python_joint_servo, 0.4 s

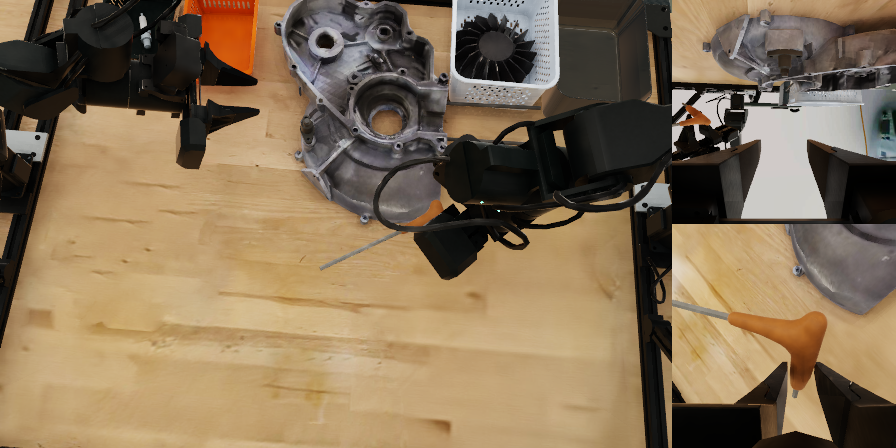R joints 10 82 56 -41 0 57, -60 -143 126, -5 39 -92, 69 -66 -32, 19. L joints 20 72 17 35 8 3, 92 120 146, 17 -93 -34, 98 18 -1, 39. Camera -303 -18 849, 32 2 -95, 9 -100 1
right.servo_j([0.183, 1.429, 0.978, -0.715, 0.005, 0.989])
right.gripper.move(0.019)
left.servo_j([0.343, 1.258, 0.297, 0.610, 0.139, 0.045])
left.gripper.move(0.039)

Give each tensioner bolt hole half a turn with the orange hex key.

right.servo_j([0.132, 1.589, 0.855, -0.601, -0.258, 1.469])
right.gripper.move(0.000)
left.servo_j([0.345, 1.257, 0.297, 0.610, 0.141, 0.045])
left.gripper.move(0.040)
